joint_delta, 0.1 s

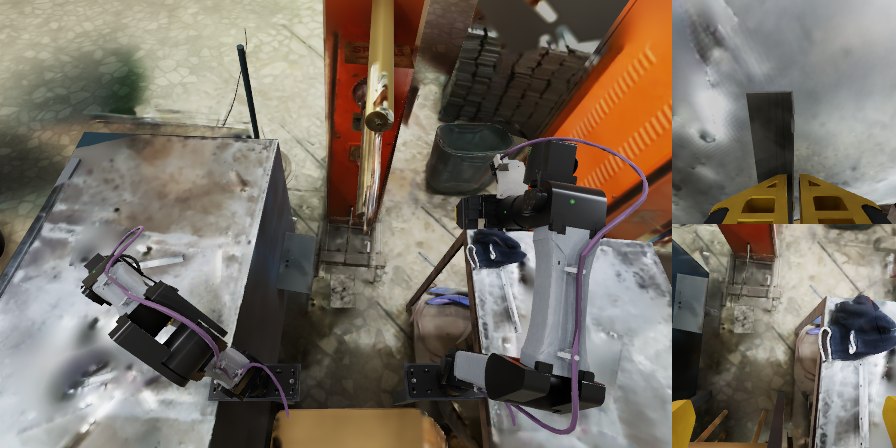R joints -12 78 98 -83 -7 -11, 281 -269 315, 48 3 -88, 3 -100 -1, 93. L joints 56 92 60 -62 0 -11, 141 439 73, -3 -5 -100, 92 -40 -1, 2. Camera -81 46 921, 49 -1 -87, 0 -100 1

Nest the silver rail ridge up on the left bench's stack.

L501481519489499498498
